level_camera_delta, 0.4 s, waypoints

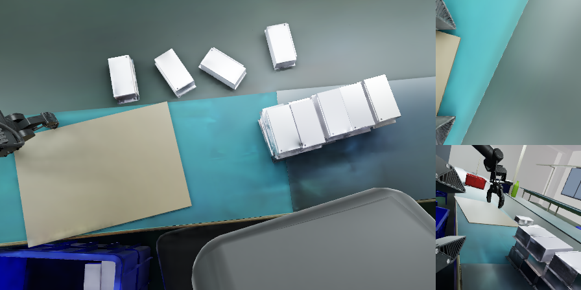R 242 737 -22, -87 23 44, 35 91 21, 61. L -447 881 189, -9 98 16, 86 0 51, 108. Camera 867, 0 98 19, 100 0 0

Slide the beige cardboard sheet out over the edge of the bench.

R462533466492501512499 L536502477500502500499
